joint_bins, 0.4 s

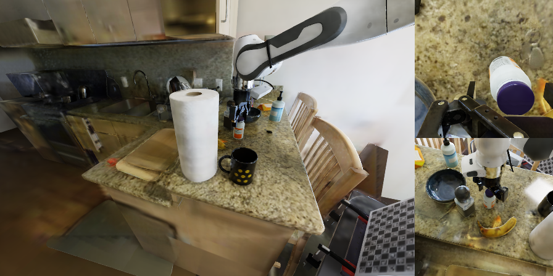R joints 12 24 -9 -90 4 112 -7, 665 56 77, -3 -1 -100, -16 99 -1, 88. Camera 280 559 378, 67 -52 -53, -63 -78 -2

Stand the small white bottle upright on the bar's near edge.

127 127 128 127 129 129 127 255
